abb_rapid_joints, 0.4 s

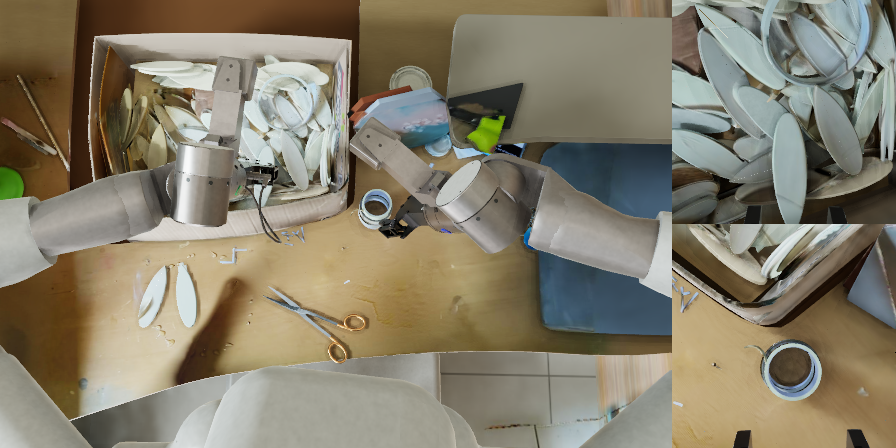R joints 93 52 -107 -123 113 52 -33, 350 -96 133, 22 26 -94, 77 -64 0, 57. L joints -76 47 87 -119 -144 24 75, 403 120 140, 36 -12 -92, -14 -99 7, 40. Camera 104 -7 1080, 23 0 -97, 2 -100 0
T_ROB_R: MoveAbsJ [93.3,52.1,-107.2,-122.6,112.7,51.7,-32.6], vmax, fine, tool0;
T_ROB_R: g_MoveTo 57.1;
T_ROB_L: MoveAbsJ [-75.5,47.2,86.5,-118.9,-143.6,23.9,74.6], vmax, fine, tool0;
T_ROB_L: g_MoveTo 40.5;

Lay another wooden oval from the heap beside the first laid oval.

T_ROB_R: g_MoveTo 58.3;
T_ROB_L: MoveAbsJ [-77.5,44.3,91.8,-114.0,-144.5,23.0,71.8], vmax, fine, tool0;
T_ROB_L: g_MoveTo 41.2;
